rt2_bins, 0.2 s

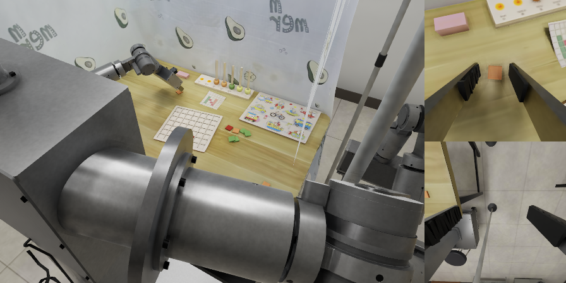R 422 -525 160, 4 2 -100, 0 -100 -2, 96. L 726 306 35, 53 -16 -83, -28 -96 0, 42. Camera -205 -416 890, 60 35 -72, 50 -87 -1

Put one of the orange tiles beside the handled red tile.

0 128 128 128 128 128 128 0 128 128 128 128 128 128 146
